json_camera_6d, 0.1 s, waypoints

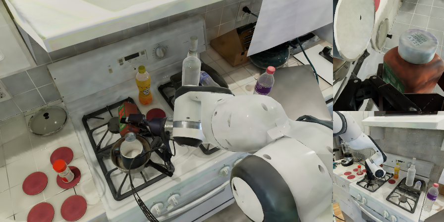R -148 54 942, -92 -3 38, -32 -49 -81, 71. Camera 959, 0 -61 -79
{"arm": {"position": [-0.148, 0.054, 0.942], "rotation": [-0.213, 0.870, -0.444, -0.317, -0.492, -0.811], "gripper": 0.071}}

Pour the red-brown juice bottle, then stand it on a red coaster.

{"arm": {"position": [-0.148, 0.054, 0.932], "rotation": [-0.213, 0.902, -0.375, -0.322, -0.427, -0.845], "gripper": 0.031}}
